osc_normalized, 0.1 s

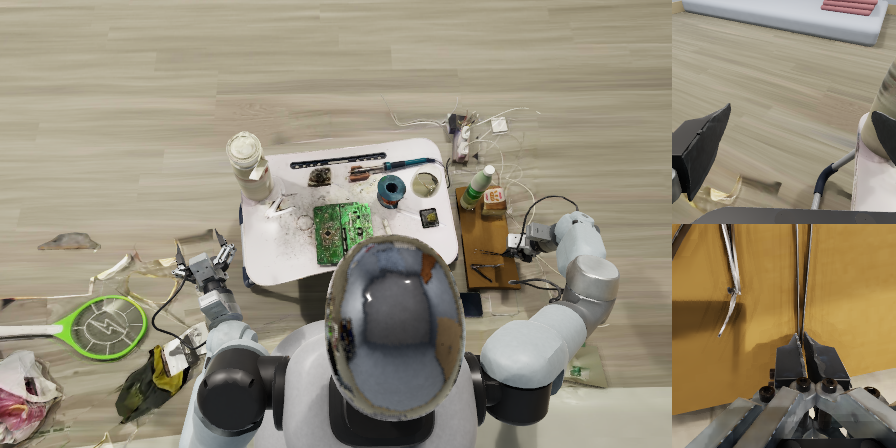R 389 -483 33, 4 33 -94, 99 -14 0, 4. L 339 394 438, 88 40 -26, 42 -91 0, 92. Camera -11 53 1513, 33 0 -94, -2 -100 -1

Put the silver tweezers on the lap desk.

[0.000, 0.000, 0.000, 0.000, 0.000, 0.000, 1.00, 0.000, 0.000, 0.000, 0.000, 0.000, 0.000, -1.00]
